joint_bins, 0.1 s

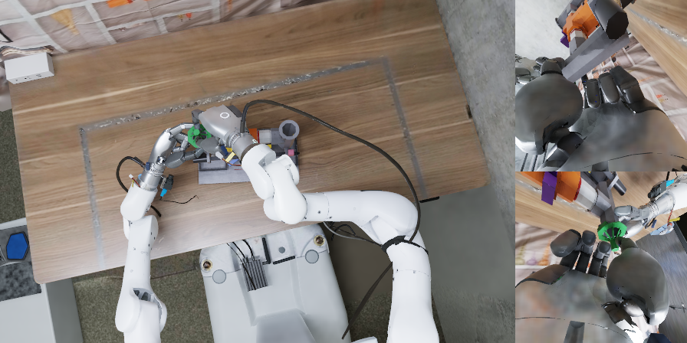R joints 2 -23 -60 -118 -31 -64 48, 586 110 329, 8 45 -89, -99 15 -1, 13, tips -44 -148 236, -43 -169 235, -11 -127 172, 11 -127 167, 23 -134 139. L joints 27 28 42 -48 -52 -51 -37, 584 108 259, -14 -99 5, 99 -14 0, 37, tips -74 141 220, -75 192 222, -32 148 127, -13 151 125, 2 166 111. Camera 290 20 1384, 16 -3 -99, -21 -98 0

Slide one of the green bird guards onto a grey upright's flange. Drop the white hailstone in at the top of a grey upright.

128 128 128 129 128 129 128 51 128 128 128 128 128 128 128 128 128 128 128 128 128 128 128 128 128 128 128 128 128 128 79 128 128 128 128 128 128 128 128 128 128 128 128 128 128 128
